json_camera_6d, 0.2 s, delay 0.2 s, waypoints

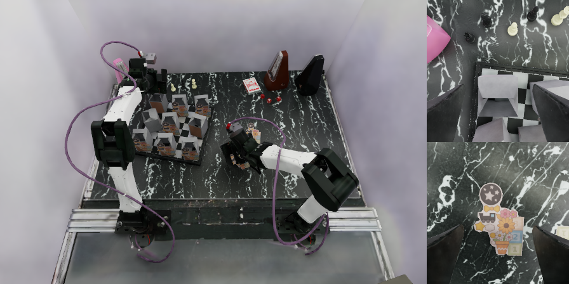R 103 60 1010, -24 -8 97, 90 -38 20, 88. L -260 -247 1054, 7 -37 93, 100 6 -6, 86. Camera 956, -3 -48 -88
{"right": {"position": [0.103, 0.060, 1.010], "rotation": [-0.350, -0.921, -0.169, 0.904, -0.379, 0.195], "gripper": 0.088}, "left": {"position": [-0.260, -0.247, 1.054], "rotation": [0.033, -0.928, -0.372, 0.997, 0.058, -0.056], "gripper": 0.086}}

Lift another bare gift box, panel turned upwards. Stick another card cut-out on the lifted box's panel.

{"right": {"position": [0.104, 0.066, 1.020], "rotation": [-0.364, -0.918, -0.156, 0.901, -0.390, 0.190], "gripper": 0.089}, "left": {"position": [-0.260, -0.226, 1.092], "rotation": [0.035, -0.949, -0.313, 0.997, 0.056, -0.061], "gripper": 0.086}}
